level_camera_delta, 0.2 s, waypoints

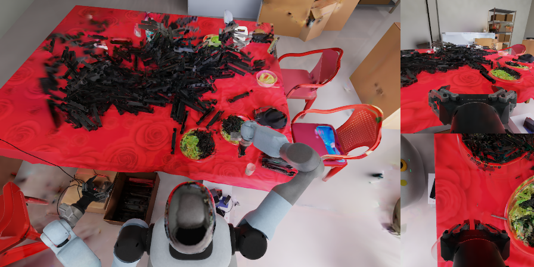R 278 1178 600, 0 100 0, 10 0 99, 12. L -456 1033 387, 37 27 89, 92 0 -38, 104. Camera 1246, 2 84 55, 100 -3 0

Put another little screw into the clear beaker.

R483536524500507500501
